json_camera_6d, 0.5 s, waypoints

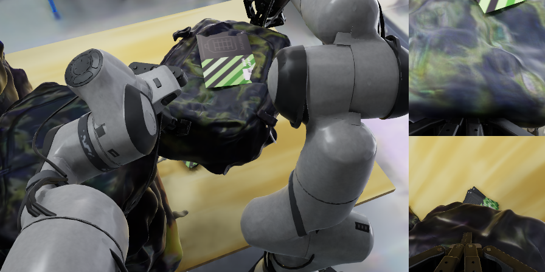R 136 -301 1136, -36 51 78, 87 49 8, 0. L -62 -7 915, 34 27 90, 90 17 -40, 0. Camera 1252, 0 -59 -81
{"right": {"position": [0.136, -0.301, 1.136], "rotation": [0.343, -0.707, 0.619, 0.866, 0.493, 0.082], "gripper": 0.000}, "left": {"position": [-0.062, -0.007, 0.915], "rotation": [0.262, -0.947, 0.187, 0.902, 0.171, -0.396], "gripper": 0.000}}

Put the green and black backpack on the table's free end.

{"right": {"position": [0.158, -0.248, 1.166], "rotation": [0.337, -0.659, 0.672, 0.845, 0.527, 0.093], "gripper": 0.000}, "left": {"position": [-0.007, -0.022, 0.977], "rotation": [0.296, -0.951, 0.088, 0.875, 0.233, -0.425], "gripper": 0.000}}
